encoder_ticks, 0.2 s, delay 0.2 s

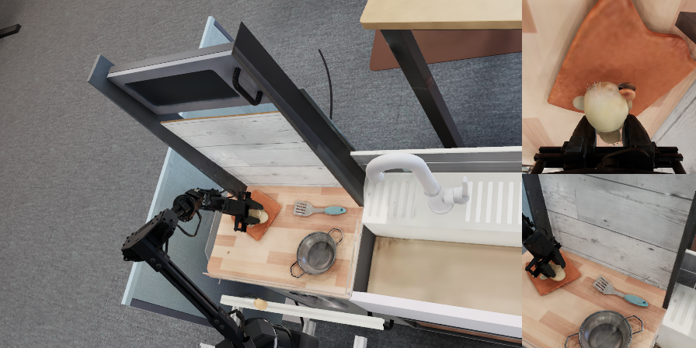R joints 37 33 16 -32 61 147, 288 133 36, 12 -49 -86, 99 6 10, 27. Camera -9 -502 913, 35 56 -75, 21 -83 -52
2468,2418,2227,1685,2740,3720,27

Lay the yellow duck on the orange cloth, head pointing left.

2468,2420,2224,1687,2744,3716,56
